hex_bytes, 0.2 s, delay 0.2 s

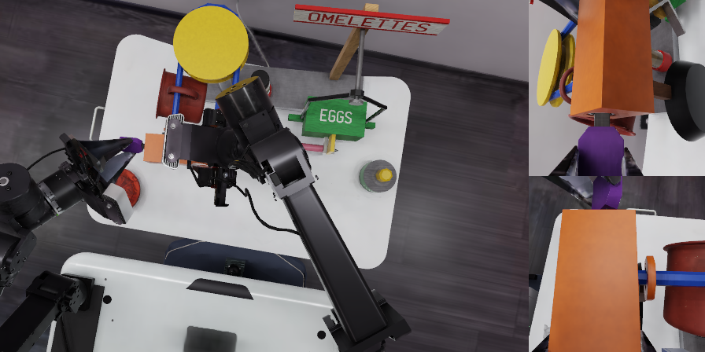R -113 688 76, -66 75 4, 7 1 100, 46. L -232 691 79, 70 43 58, -3 82 -57, 28. Camera 999, 0 100 5, 100 0 0

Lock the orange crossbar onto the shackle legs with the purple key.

8038018038168057FBFFF80381E7FFA467F5A07FFF
